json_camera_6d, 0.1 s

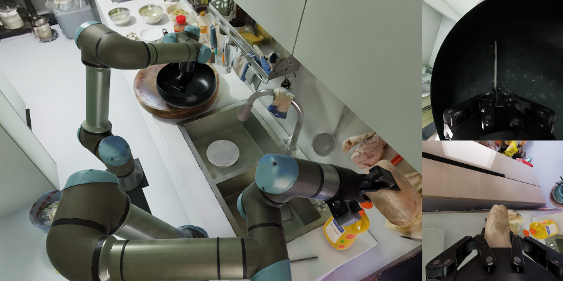R 394 118 664, 91 19 37, -40 60 69, 54. L -147 -267 1523, -19 81 56, 52 -40 75, 5. Camera 1334, 0 -62 -79
{"right": {"position": [0.394, 0.118, 0.664], "rotation": [0.091, 0.781, -0.618, -0.404, 0.596, 0.694], "gripper": 0.054}, "left": {"position": [-0.147, -0.267, 1.523], "rotation": [-0.833, -0.434, 0.344, 0.520, -0.400, 0.755], "gripper": 0.005}}

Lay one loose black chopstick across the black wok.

{"right": {"position": [0.394, 0.118, 0.665], "rotation": [0.092, 0.782, -0.617, -0.406, 0.595, 0.694], "gripper": 0.020}, "left": {"position": [-0.147, -0.265, 1.525], "rotation": [-0.833, -0.434, 0.344, 0.520, -0.400, 0.755], "gripper": 0.000}}
